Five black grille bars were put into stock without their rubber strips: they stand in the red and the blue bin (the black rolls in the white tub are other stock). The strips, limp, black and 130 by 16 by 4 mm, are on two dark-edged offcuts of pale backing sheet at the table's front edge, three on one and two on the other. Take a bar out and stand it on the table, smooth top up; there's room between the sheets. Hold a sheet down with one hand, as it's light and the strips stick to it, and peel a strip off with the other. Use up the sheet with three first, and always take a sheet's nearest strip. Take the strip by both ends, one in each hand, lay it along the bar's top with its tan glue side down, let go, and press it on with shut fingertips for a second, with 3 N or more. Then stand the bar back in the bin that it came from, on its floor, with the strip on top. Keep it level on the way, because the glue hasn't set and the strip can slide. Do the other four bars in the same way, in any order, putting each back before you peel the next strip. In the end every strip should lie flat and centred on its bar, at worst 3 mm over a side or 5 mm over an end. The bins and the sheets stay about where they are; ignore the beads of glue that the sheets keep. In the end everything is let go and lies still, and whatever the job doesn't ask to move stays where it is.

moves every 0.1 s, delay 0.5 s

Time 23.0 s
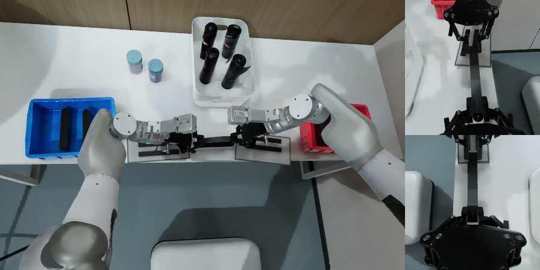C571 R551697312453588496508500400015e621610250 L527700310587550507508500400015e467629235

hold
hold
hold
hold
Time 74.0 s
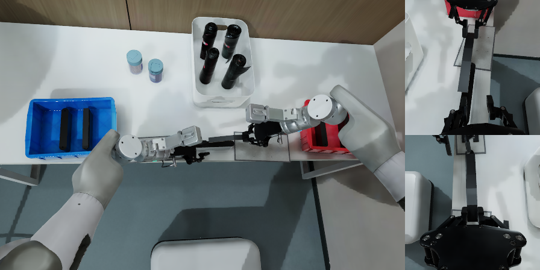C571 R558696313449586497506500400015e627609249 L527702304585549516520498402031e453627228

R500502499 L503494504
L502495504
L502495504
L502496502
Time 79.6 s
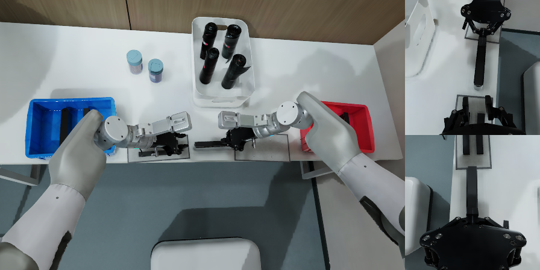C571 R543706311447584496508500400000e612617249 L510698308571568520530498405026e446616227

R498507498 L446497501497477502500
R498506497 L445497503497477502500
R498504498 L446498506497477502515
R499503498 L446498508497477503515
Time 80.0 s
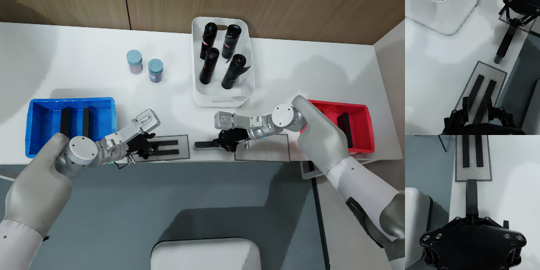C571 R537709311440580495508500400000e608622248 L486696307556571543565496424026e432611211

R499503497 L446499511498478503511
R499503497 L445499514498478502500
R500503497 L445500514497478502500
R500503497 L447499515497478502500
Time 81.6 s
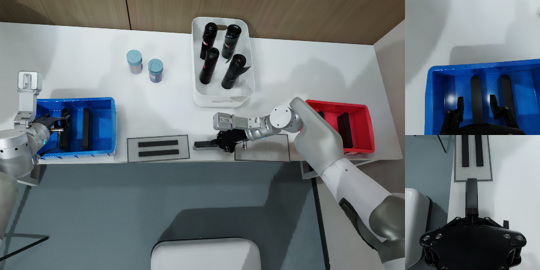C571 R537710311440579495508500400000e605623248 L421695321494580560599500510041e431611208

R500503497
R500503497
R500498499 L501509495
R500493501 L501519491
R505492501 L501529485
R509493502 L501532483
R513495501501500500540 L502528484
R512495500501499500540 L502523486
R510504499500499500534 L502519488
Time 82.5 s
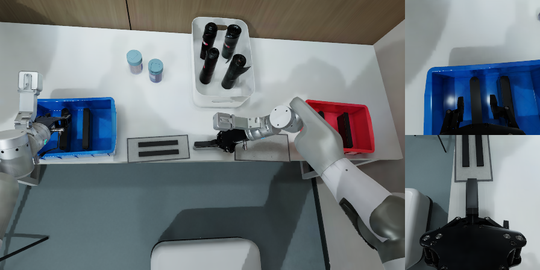C571 R537709311440580495508499400000e606623248 L421697320494579561599500510041e430612208

R505512499500500500514 L501519489
R501517498 L500512492
R499516499 L500506496
R498510498499499500468 L500501499500500500468
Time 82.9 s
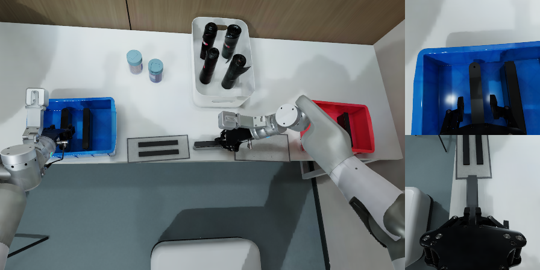C571 R540707311440580495508500400018e610621248 L421706316494579560599500510041e430614206

R499504498499499500468 L500500500500500500468
R499501499500500500478 L500500500500500500478
R499501499500500500490 L499500500500500500489
R500500499500500500490 L499500500500500500489
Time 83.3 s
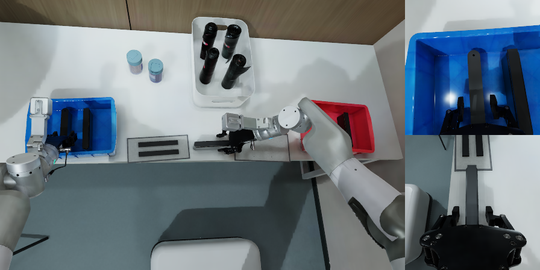C571 R543712312440580495508500400042e609623248 L422711313494580560599500510041e430616206

R500500499500500500490 L499500500500500500489
hold
hold
hold
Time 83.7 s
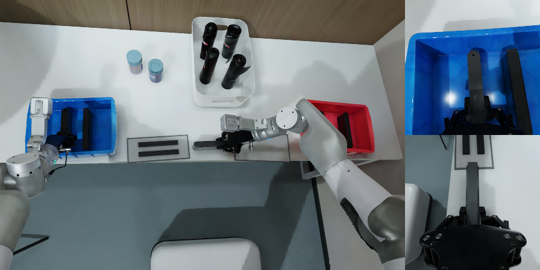C571 R542713311440580495508500400021e606625247 L422711313494580560599500510021e430616206

hold
hold
R501493500 L500491500
R501486500 L500482500
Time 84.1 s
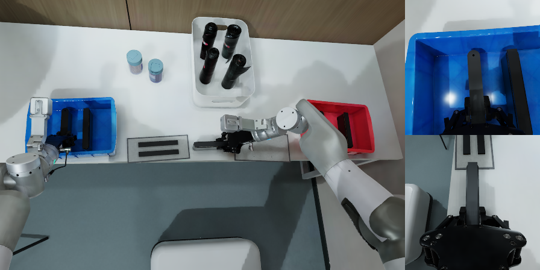C571 R542713311440580495509500400021e607625247 L422711313494580560599500510021e430616206

R506476502 L499465501
R509470502 L500455501
R522472504501508501490 L509455502501503500490
R531476504501514501490 L518462500501507500490
R543482501500519501490 L535477498501513500490
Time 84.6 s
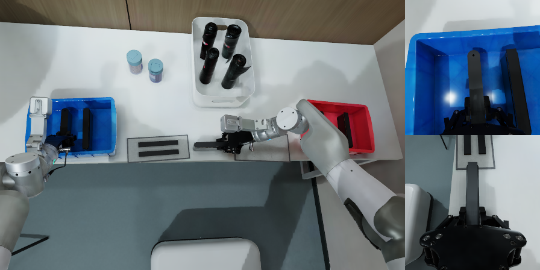C571 R543711311440580495508499400021e612622248 L422708313494580560600500510021e429614204

R544484502500522501490 L547488497501517500490
R548486501500523501490 L558498495500520499490
R547485501500523501490 L558500495500521500490
R548486501500523501490 L559501495500521500490
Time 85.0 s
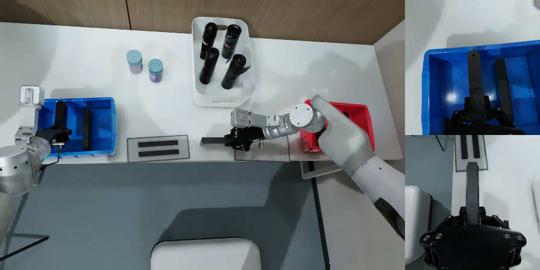C571 R550703312440580500501500400021e624616248 L424694312496580559600500507021e427608200

R547487502500523501490 L561501496500522499490
R547490503500523501490 L560503497500522499490
R547492504500522501490 L560504498500522500490
R548493505500522500490 L561506499500523500490
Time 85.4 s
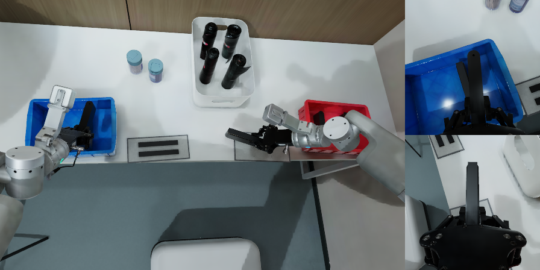C571 R569697313443580519468500405021e647611239 L443690311511580559598500482021e426606199

R548494507500522500490 L561506500500524499490
R547495508500522501490 L559509501500524499490
R548497509500522501490 L558510502501524500490
R549498510500522500490 L559512502501525500490
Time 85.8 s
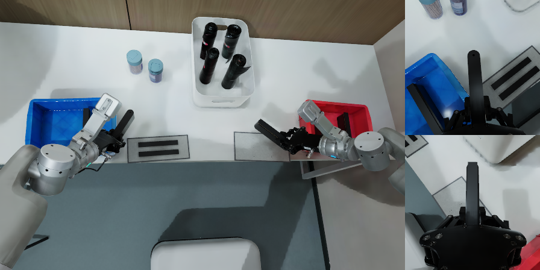C571 R590693314453580537438500422021e661609228 L467691308529580553588500452021e428607203

R549499512500521500490 L559513503500525500490
R548500513500521500490 L559514503500525500490
R550500514501522500490 L559514504500525500490
R548500514501521501490 L556514503500524500490
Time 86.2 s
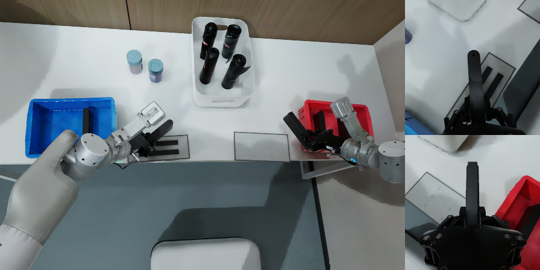C571 R610691317467580550416500446021e668609219 L491694307545580540566500425021e433610213

R547500514500520500490 L554513504500523500490
R535500510500515500490 L539510503500517500490
R520500508501509501490 L527506502500510500490
R508500504501504501490 L511504501500504500490
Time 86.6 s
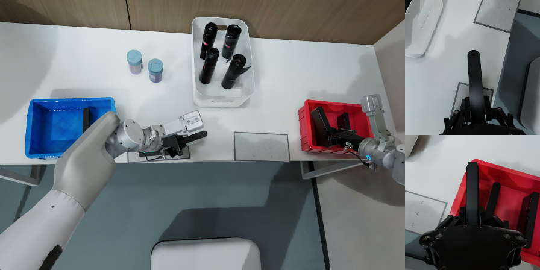C571 R633691322487580559402500478021e671609215 L517701307557580518530500405021e448614229

R502499502 L505502499
R499499501 L500502499
R499499501 L501502498
R499499501 L501502498
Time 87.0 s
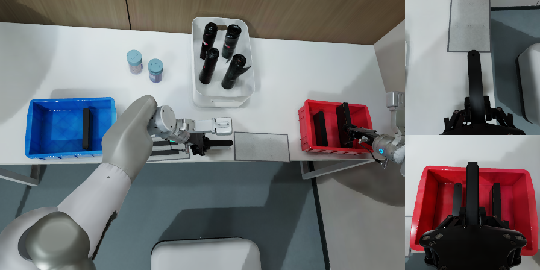C571 R649691325500580560400500500021e671610214 L533704308560580503506500400021e463617239

L501502498
hold
hold
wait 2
R500508500 L500507500
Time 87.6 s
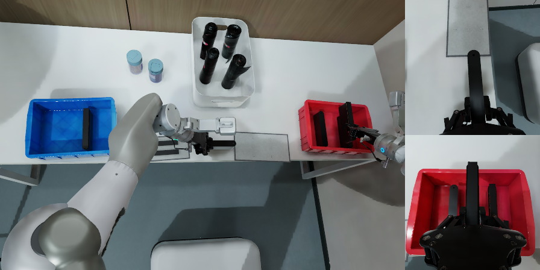C571 R649691326500580560400500501021e671610214 L534705308560580503505500400021e466618240

R500515500 L500514500
R499527498 L500517499
R500533498 L500515500
R500535497 L500512500
R501533498 L500509500
R500525498 L500505500
R500518498
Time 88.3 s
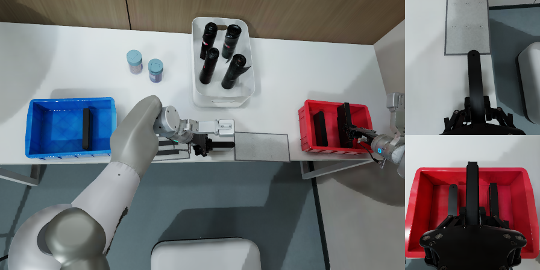C571 R649696326500579561400499502021e670612215 L534709308560580503505500400021e468620240

R501512500
R500510499
R500506499
R500503500
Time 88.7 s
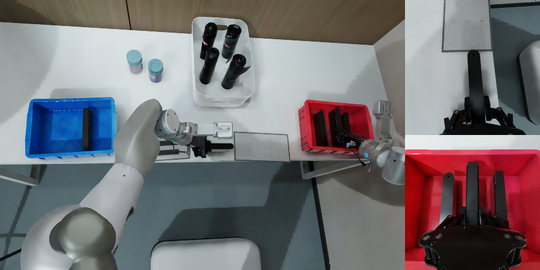C571 R649707326500579561400499501021e668616218 L534712308560580503505500400021e470622240

hold
hold
hold
hold
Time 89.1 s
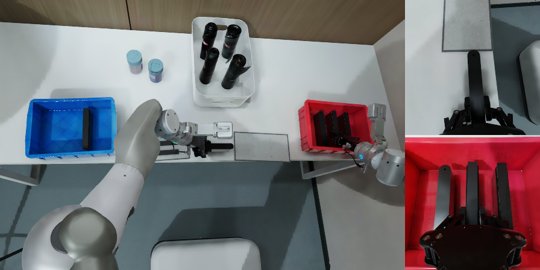C571 R649712325500580561400499502021e666618219 L534712308560580503505500400021e470622240

R500501500500500499516 L500500500500500500516
R500501500500500499516 L500500500500500500516
R500500499500500500513 L500500500500500500512
hold
hold
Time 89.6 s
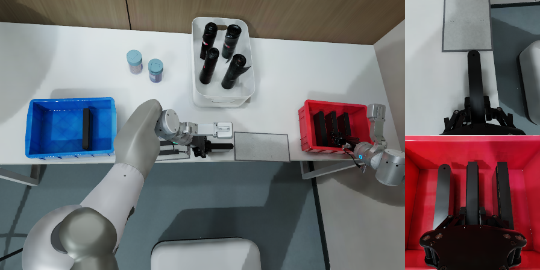C571 R649712326500580561400499501021e666618219 L534712308560580503505500400021e470622240

hold
hold
R500492505 L500491500
R500484509 L500482500
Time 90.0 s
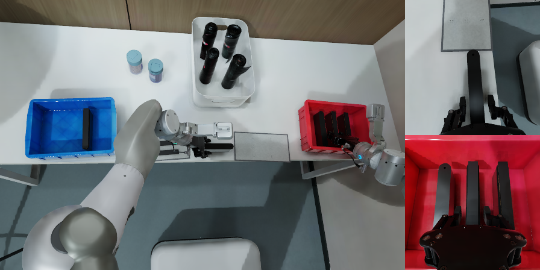C571 R649712325501580560400500501036e666618219 L534713308560580503505500400035e470622240

R500469517 L492474501501500501500
R500461520 L485470501501499502500
R491462516502499500500 L466484498500498506500
R482468508 L451499495499498510500
R464483493503497501500 L442508492499498512489
R451493485505496501500 L442508493499498512489
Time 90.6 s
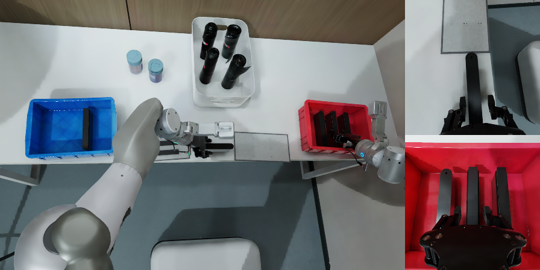C571 R649708327501580560400500501036e666617219 L534709307560580502504499400035e467620240

R445503477504495501500 L442509493499497512492
R444503477504495502500 L442509492499497511500
R445504478504495502500 L444509492499497511500
R444505479504495501500 L446509493499497511500
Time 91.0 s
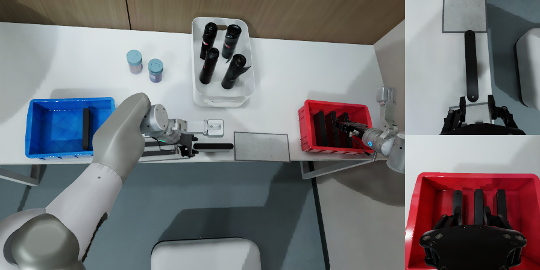C571 R644695331500579562400500500036e667614220 L519705306551586503506500400033e459614237

R441506480504495501500 L463506495499499507500
R441505482504494501500 L475503496499499505500
R441506484504494501500 L488500499
R441507485505495501500 L496499500
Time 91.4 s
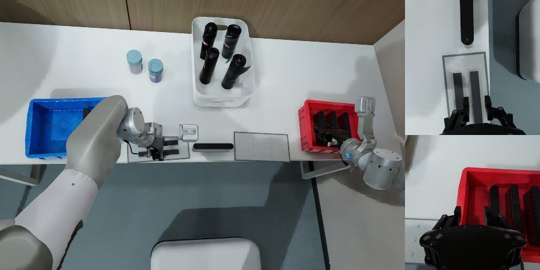C571 R620695324495573568400499494036e666616219 L493710303534594503510500401024e451610234

R440508485505495502464
R440508485504495502464
R442507486504495501477
R442507486504495501500
